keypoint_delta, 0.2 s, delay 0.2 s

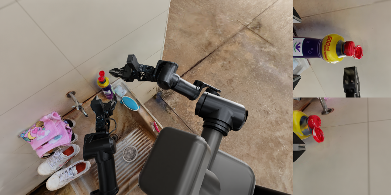R -185 687 420, -96 21 16, 16 -1 99, 0. L -229 755 314, -11 31 95, 99 -1 12, 85. Camera 918, 0 93 37, 100 0 0

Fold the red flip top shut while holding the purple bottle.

R495501502499498498498498498 L496504511495501500504500501
